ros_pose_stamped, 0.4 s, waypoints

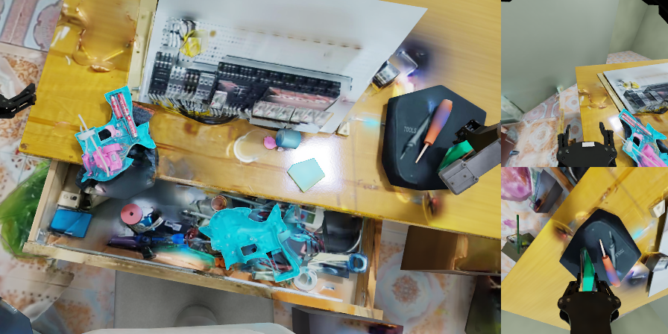R 371 -524 203, 11 -8 -99, 83 56 5, 29. L 469 317 239, 79 -24 -57, -30 -95 -1, 70. Camera 153 0 966, 23 -12 -97, -3 -99 12
right_pose: {position: {x: 0.3713, y: -0.5241, z: 0.2032}, orientation: {x: 0.468, y: 0.881, z: -0.011, w: 0.070}}
right_gripper: {position: 0.0293}
left_pose: {position: {x: 0.4687, y: 0.3168, z: 0.2392}, orientation: {x: 0.876, y: -0.136, z: 0.458, w: 0.065}}
left_gripper: {position: 0.0704}

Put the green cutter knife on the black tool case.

right_pose: {position: {x: 0.3698, y: -0.5250, z: 0.1838}, orientation: {x: 0.469, y: 0.881, z: -0.013, w: 0.067}}
right_gripper: {position: 0.0235}
